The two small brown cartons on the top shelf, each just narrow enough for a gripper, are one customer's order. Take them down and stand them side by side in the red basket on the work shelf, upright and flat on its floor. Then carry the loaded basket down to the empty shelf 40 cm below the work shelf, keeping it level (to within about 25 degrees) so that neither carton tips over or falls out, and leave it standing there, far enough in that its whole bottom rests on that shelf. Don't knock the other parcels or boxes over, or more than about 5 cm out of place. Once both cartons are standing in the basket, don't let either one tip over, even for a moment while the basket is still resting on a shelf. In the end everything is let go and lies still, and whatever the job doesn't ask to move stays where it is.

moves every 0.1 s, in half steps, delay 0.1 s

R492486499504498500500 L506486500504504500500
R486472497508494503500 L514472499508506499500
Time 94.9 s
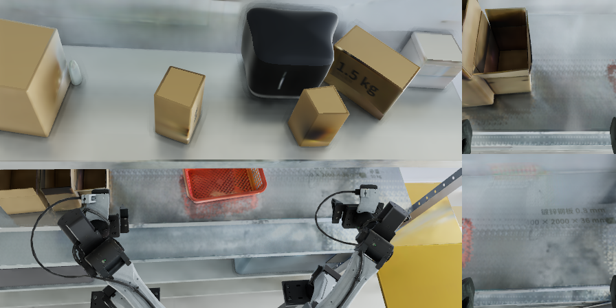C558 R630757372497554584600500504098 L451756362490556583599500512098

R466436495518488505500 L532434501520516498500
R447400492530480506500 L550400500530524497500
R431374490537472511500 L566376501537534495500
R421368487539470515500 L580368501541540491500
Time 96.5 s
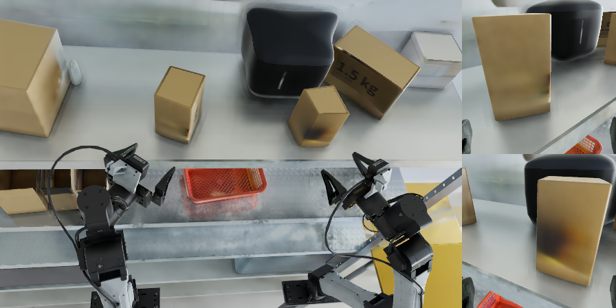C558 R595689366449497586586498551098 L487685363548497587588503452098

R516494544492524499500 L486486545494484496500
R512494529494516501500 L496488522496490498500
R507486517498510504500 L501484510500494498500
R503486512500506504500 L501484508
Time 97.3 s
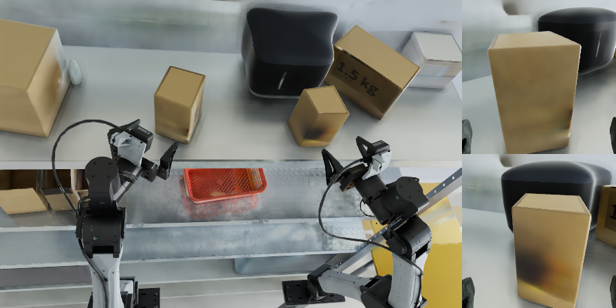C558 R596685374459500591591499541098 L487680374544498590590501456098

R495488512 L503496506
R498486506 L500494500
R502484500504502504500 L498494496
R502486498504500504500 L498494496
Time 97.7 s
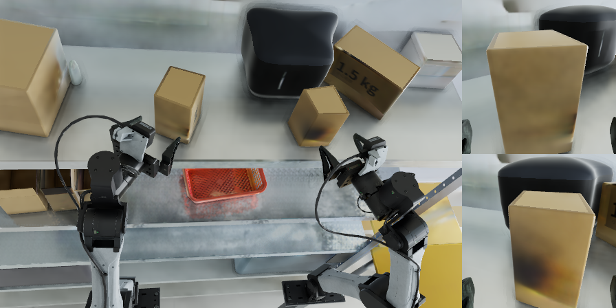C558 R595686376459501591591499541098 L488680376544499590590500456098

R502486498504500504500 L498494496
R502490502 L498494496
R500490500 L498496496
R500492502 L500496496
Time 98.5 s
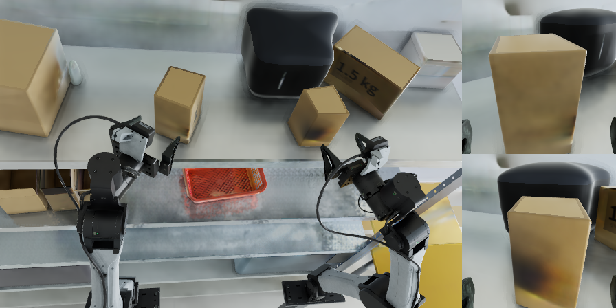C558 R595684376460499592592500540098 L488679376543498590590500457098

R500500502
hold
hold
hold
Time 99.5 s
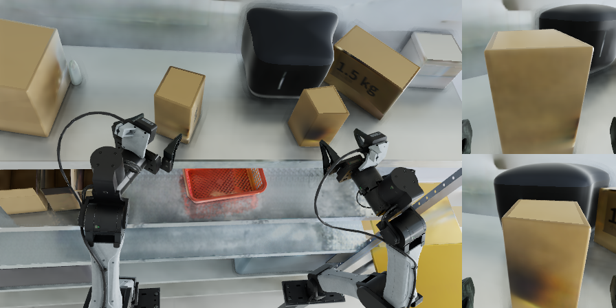C558 R595684380461500592592500539098 L489681380544501590590499456098

R486502529502498500500 L513486531508500501500
R485502531 L510480523510498501500
R487500531 L511474513512498501500
R489498531500502500500 L515476511510496501500
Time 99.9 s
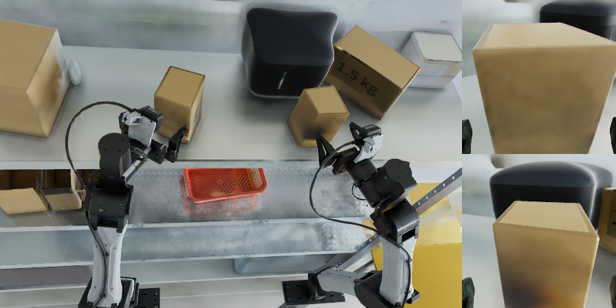C558 R593685385460500592592500540098 L491682386545503589589498455098

R490500525 L519480512508498501500
R489498515 L521484512508496501500
R491494507 L511488517506494500500
R489492507 L508488521506494500500
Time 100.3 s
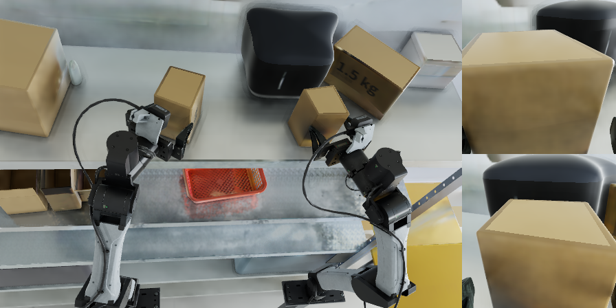C558 R590687391461503592592500539098 L495681387545502589589499455098

R496486504506504502500 L504488528506492500500
R497486510506504502500 L503488532506488500500
R501490518504508502500 L501488536508480501500
R500494524502510500500 L499486536508474499500
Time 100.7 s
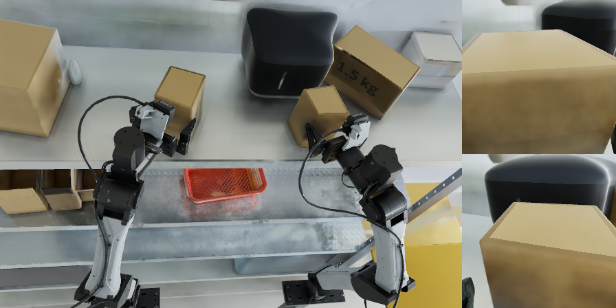C558 R588686393461502592592500539098 L496682391541503591591499459098

R502494530502514500500 L497484538508468499500
R502492530502516502500 L493484542508464499500
R502490528504518502500 L495484534508472499500
R502488528504520502500 L496484524506480499500
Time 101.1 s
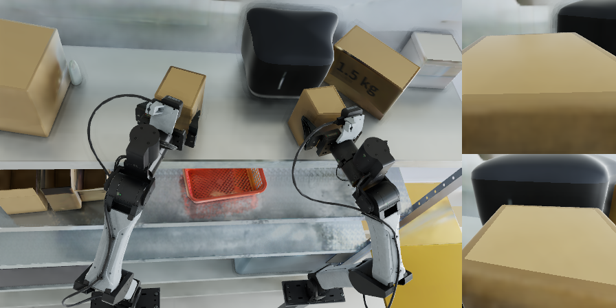C558 R587687398465503594594500535098 L498682396530503596596501470098

R502488518504516502500 L495482514506488499484
R503486510504512502500 L494480505508492499484
R506488502504508502484 L496486504506496499460
R508486497504504502484 L498486502506498499460
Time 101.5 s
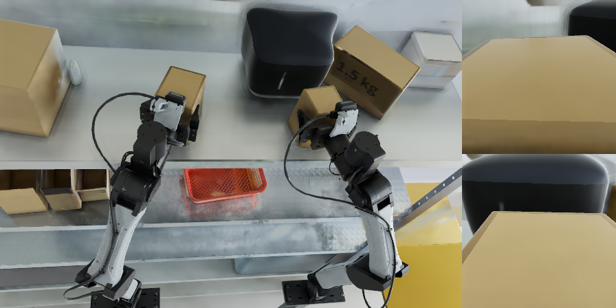C558 R585687402471503596596500529095 L498682399524502597597501476086

R506488497504502502460 L498486504506498499460
R502488496504502502460 L498486504506498499460
R502490496504502500460 L498476502506498499460
R502488498504502500460 L496466498508498499490
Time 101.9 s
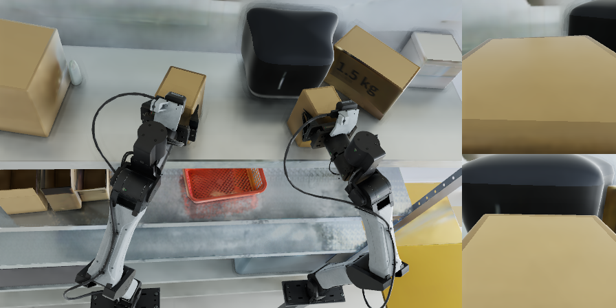C558 R586687402472502596596500528079 L498682399524503597597501476085

R502478494504500500460 L497456494508498499490
R503470492 L495448490510498497490
R505464486 L493450487512500497490
R507466483 L493452485514500495490
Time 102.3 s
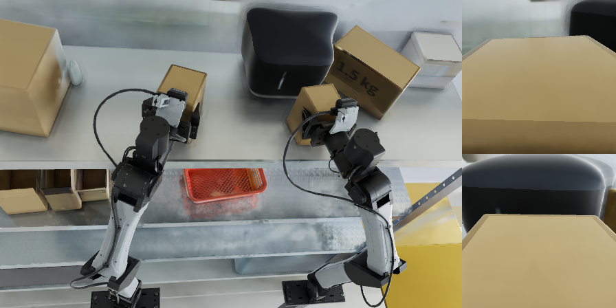C558 R585685403472502596596500528079 L499681400523507597597501477085

R507472483 L491452483519500494490
R507480487 L493452485519500494490
R505490490 L493454487519500494490
R503496492 L493452487519500494490
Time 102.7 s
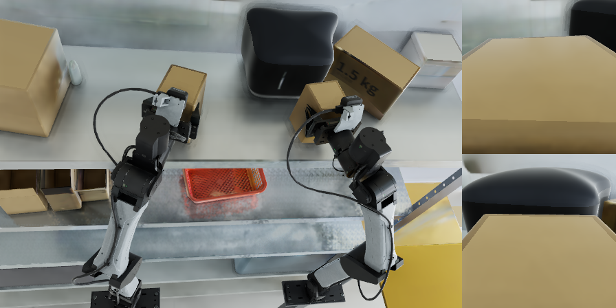C558 R586681401472501596596500528079 L499681400523507597597502477085

R503496492 L493454487519500494490
R503492492 L493454487519500494490
R504490494 L495454488519500494490
R504488494 L495456488517500493490
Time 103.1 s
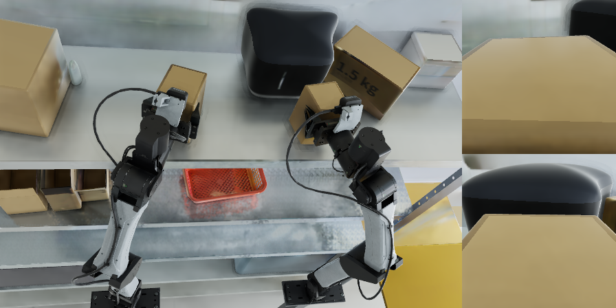C558 R586682401472503596596500528079 L499680399523507597597501477085

R504490494 L497462490514500495490
R504492496 L497472492510500497490
R502496498 L498482496508500499490
R502496498 L498488496
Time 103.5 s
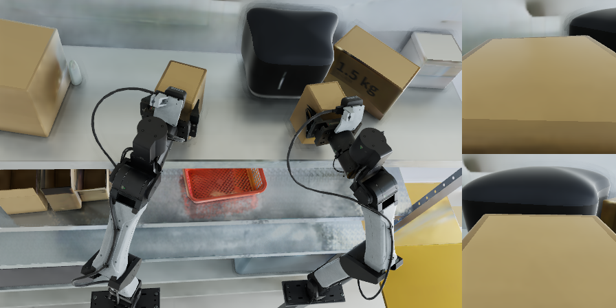C558 R586681401472502596596500528079 L498676398523501597597501477085

R502496498 L498496498
R500496498 L500504502
R500496498 L501510506
R500496498 L503514506
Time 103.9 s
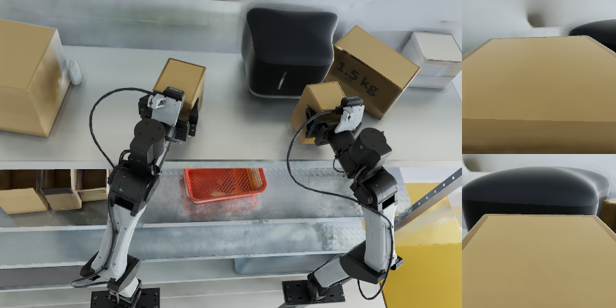C558 R586681401472502596596499528079 L497674397523497597597501477085

R500496498 L503514506
R500496498 L501512506
R502496498 L500504502
hold
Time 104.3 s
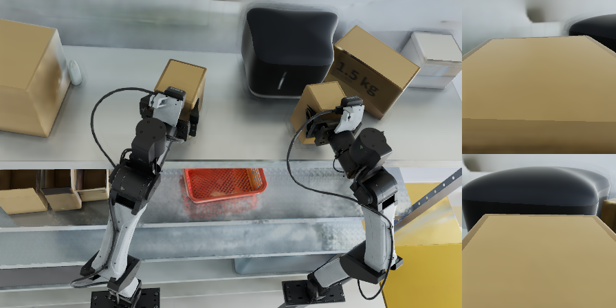C558 R586681401472502596596499528079 L498675398523499597597501477085

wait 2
R505496482 L497500484
R511496467 L493498469
R515496439 L485498443498500500490
R521500419496498500490 L480498422
R523506418494500498490 L481502414496500502490
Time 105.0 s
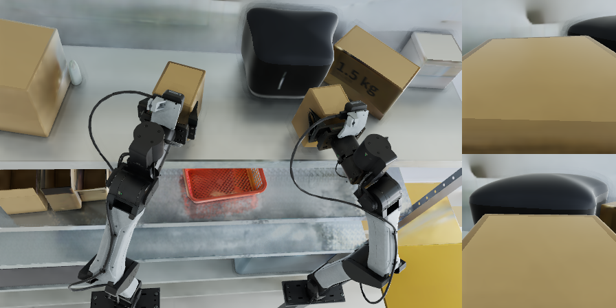C558 R587679395470498595596500530079 L497674393523498597597501477085

R513516421490496495490 L489508415494502501490
R496524423491494493490 L501516420492504503490
R486530431489492491490 L510526431488504505490
R477532434489490491490 L521530438487504507490
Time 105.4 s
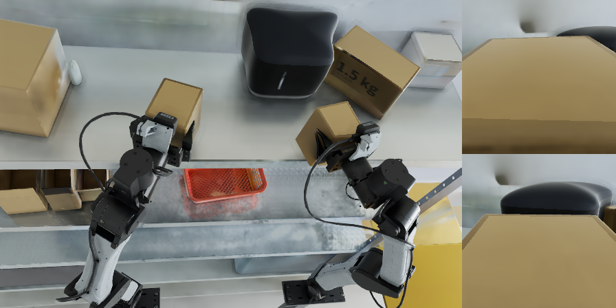C558 R586676379462496593593502538079 L496671376528494596596500472085

R473534442489492489490 L525530440487502507490
R472530450491494489490 L522526448489500507490
R472528450493494489490 L514522451492496505490
R474526448495494490490 L506520456494492505490
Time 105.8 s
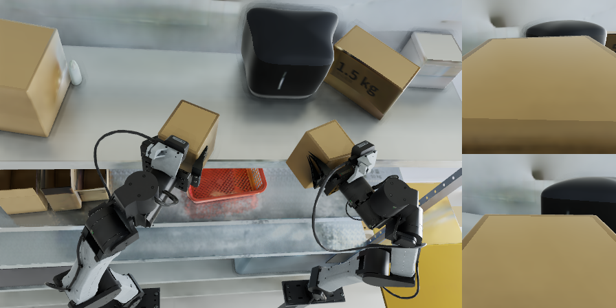C558 R580677365449498586586501551079 L504672364539497592592500461085

R474524448497494492490 L501520460494490505490
R476534454497496490490 L508522454493492507490
R475544458499500490490 L516524449493492509490
R482536472499502494490 L515526465495490512490
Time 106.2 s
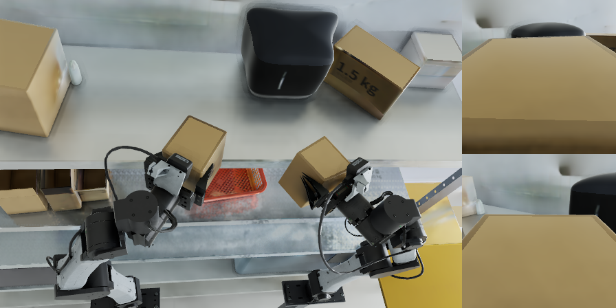C558 R574679354440499580580500560079 L507671353545496589589498455085

R487554487498506496490 L514534471497486514490
R496570500498508498490 L518544471499484516490
R498564502500508498490 L522538472499490514490
R498562502 L515544485499490510490
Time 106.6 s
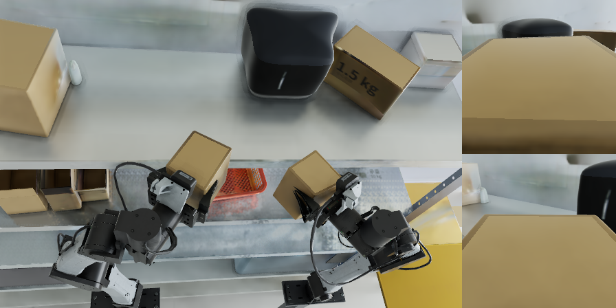C558 R573688351439501580580497561079 L510673345547498588588498453085

R496564502498504504490 L506552499501486510490
R490580499 L508562497501490512490
R482590499 L508566497501494508490
R484592499 L512570497501496508490
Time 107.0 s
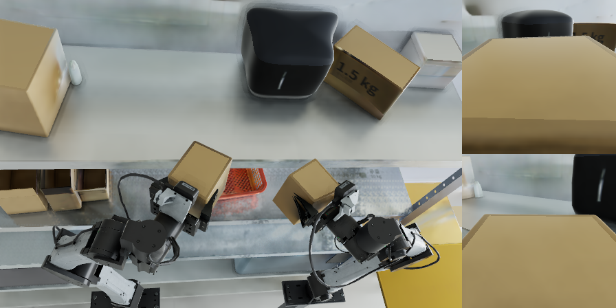C558 R575698352441500581581500559079 L510679344544498590590499456085

R488594501 L516580495501498510490
R490566501 L518560496501498510490
R488566501 L518566498501498508490
R486572501 L520578498501498508490
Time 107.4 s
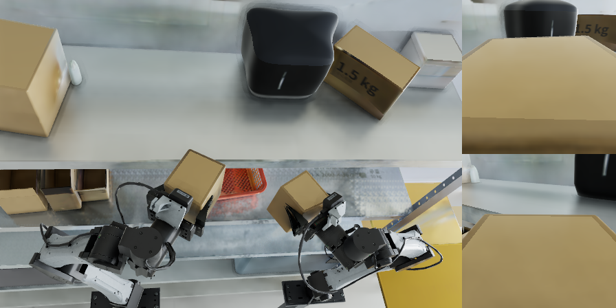C558 R575712352442500581581500558079 L508688344544498590590497456085

R484594499 L524598496503498512490
R486576499 L522576498503500512490
R486572501 L520574500503500510490
R485574507 L518580501501500510490
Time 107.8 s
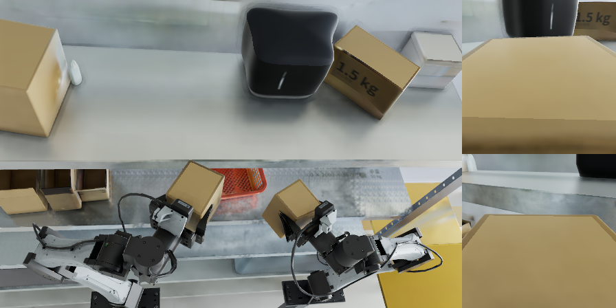C558 R574724353442500581581500558079 L509699344543498590590496457085

R483592509500500498490 L520598500503500512490
R483572507 L522578498503502514490
R475566514500500496490 L524580498503502512490
R474562526500502498490 L522582500503502512490
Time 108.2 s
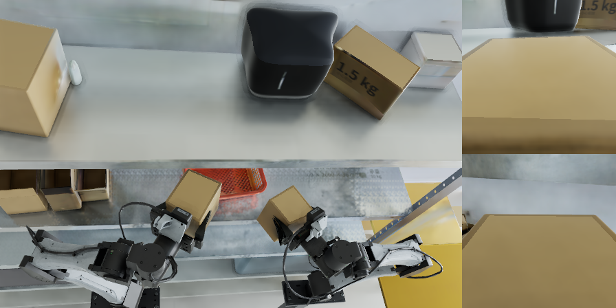C558 R573736354443500582582501557079 L510711345542498591591496458085

R469576538500506496490 L520600500503502512490
R470562524 L518578499503502514490
R466554527500498498490 L520574506503498514490
R463552537500500498490 L517576513501494512490
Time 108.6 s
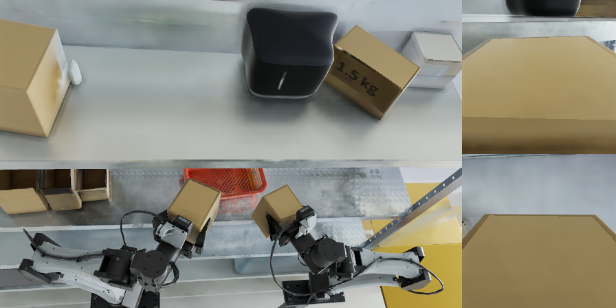C558 R571745360449500586586501551079 L511722345541498591591496459085

R456568549498504496490 L516594519503492514490
R461558537499502494490 L517576513503496514490
R460546541498500496490 L516568521501492512490
R467532555500502500490 L514562529501486510490
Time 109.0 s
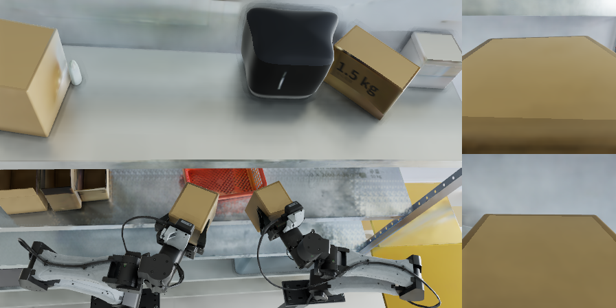C558 R567754367454501589589499546079 L511733348536498593593497464085

R468530574500508502490 L511576541499480510490
R471528554 L516564527501488514490
R468524551500500498490 L518550520499494514490
R471516558500502500490 L519538514499498510490
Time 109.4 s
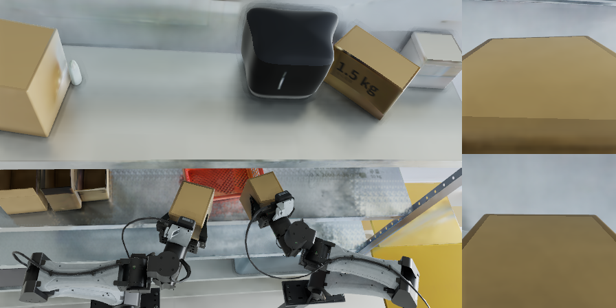C558 R563759378460502592592499540079 L511741354526498597597497474085

R475508578500508502490 L515540517499494512490
R479504564500506500490 L515542513499496514490
R475492564502504504490 L515536507499498516490
R474482568503506508490 L514528503499502516490
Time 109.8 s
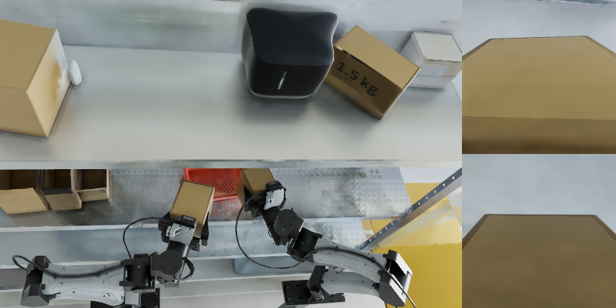C558 R561764389466505594594497534079 L511743356522497597597495478085

R471484584503510506490 L512524503499502516490
R478490568502508504490 L512526503499502516490
R481492563502506504490 L512526501499502516490
R481490557504506504490 L512526501499502516490
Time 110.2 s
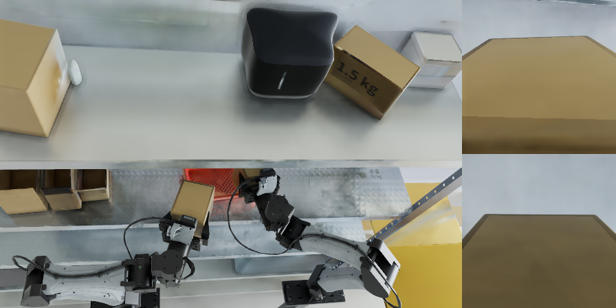C558 R558764400472504596596497528079 L512743356522497598597495478085

R481490559504506504490 L508522501499502514490
R484496553502506502490 L504516500499502510490
R486496543 L500508500500500506490
R489492535502502502490
